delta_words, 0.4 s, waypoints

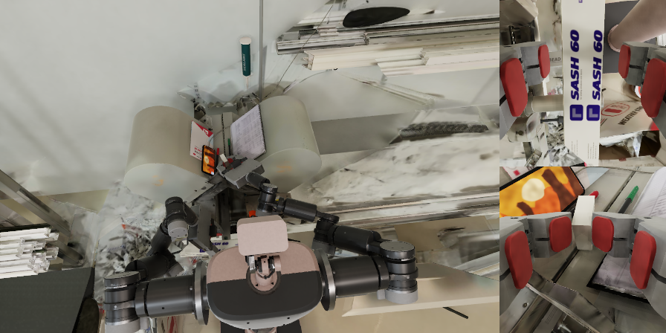R -151 1208 838, -48 56 68, 81 -1 58, 16. L -170 1314 465, 26 96 0, -2 1 -100, 85. Camera 1428, -2 83 56, 100 3 0

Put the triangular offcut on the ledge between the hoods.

R left 1 down 2 tipaway 0 open 1 L left 1 tipaway 0 close 1
